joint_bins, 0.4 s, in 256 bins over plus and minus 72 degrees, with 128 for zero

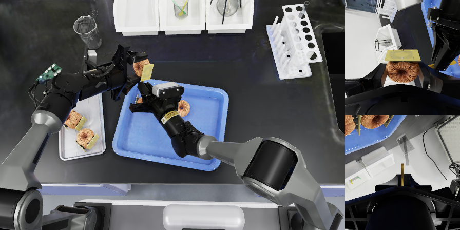R joints 59 123 -69 34 -45 11, 369 141 143, 81 57 -16, -42 75 51, 4. L joints -6 86 -57 -66 35 -12, 387 143 223, 60 -59 -54, -47 30 -83, 53. Camera 2 4 856, 36 7 -93, 2 -100 -7

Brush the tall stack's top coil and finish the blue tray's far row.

116 123 136 109 127 121 0 128 129 127 130 129 110 36
